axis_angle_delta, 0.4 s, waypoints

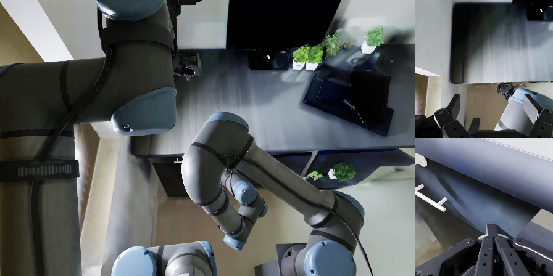R 460 33 69, 71 36 -60, 52 -85 11, 0. L 378 141 705, 42 0 -91, 1 -100 0, 87. Camera -32 60 1146, 49 -1 -87, -2 -100 -1

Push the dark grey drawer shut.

right position: 0.3 0.0 0.0; rotation: -0.82 0.51 0.27 0.1; gripper: 0.0
left position: 0.0 0.0 0.0; rotation: 0.15 -0.34 -0.93 0.1
